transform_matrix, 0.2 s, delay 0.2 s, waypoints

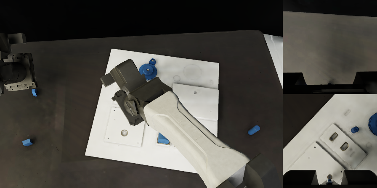R 391 -24 56, 32 18 -93, 50 -87 0, 9. L 527 302 50, 54 5 -84, 9 -100 0, 30. Camera 154 -14 735, 42 -4 -91, -7 -100 1
right matrix: 0.807 0.496 0.321 0.391 0.461 -0.868 0.184 -0.024 0.370 -0.001 -0.929 0.056; gripper: 0.009
left matrix: 0.839 0.089 0.537 0.527 0.074 -0.996 0.051 0.302 0.540 -0.003 -0.842 0.050; gripper: 0.030

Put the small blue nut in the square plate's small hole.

right gripper: 0.002
left matrix: 0.859 0.086 0.505 0.516 0.070 -0.996 0.051 0.301 0.508 -0.008 -0.861 0.026; gripper: 0.029
